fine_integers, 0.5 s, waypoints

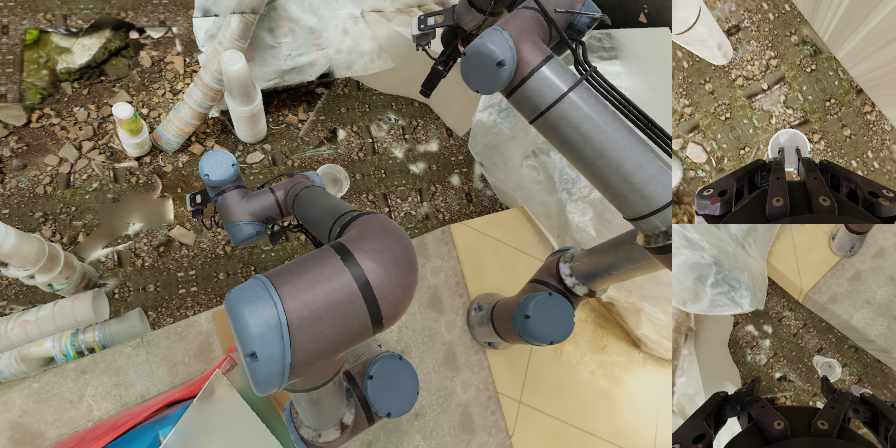R 562 -99 484, 0 0 -100, -60 80 0, 87. L 504 389 125, 0 0 -100, -79 62 0, 17. Camera 173 378 1125, 21 -24 -95, -33 -93 16
56174,-9909,48430,-9942,29798,31,8748,50449,38874,12547,-13743,28230,-16,1737

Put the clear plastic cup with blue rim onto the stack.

56165,-9917,48443,-9965,29788,31,8715,50398,38850,7278,-13748,28223,-21,5814
